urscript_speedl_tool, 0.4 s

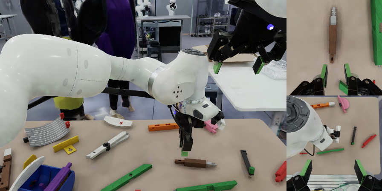R 211 170 472, -2 89 46, 100 3 -2, 87. L 130 487 579, 0 100 3, -5 3 -100, 38. Camera 567, -1 44 90, 100 2 0

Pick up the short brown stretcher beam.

speedl(in_tool([0.000, 0.000, 0.000, 0.00, 0.00, 0.00]), a=5) # right
rq_move(0) # right
speedl(in_tool([0.027, -0.007, 0.037, -0.02, 0.00, 0.13]), a=5) # left
rq_move(145) # left
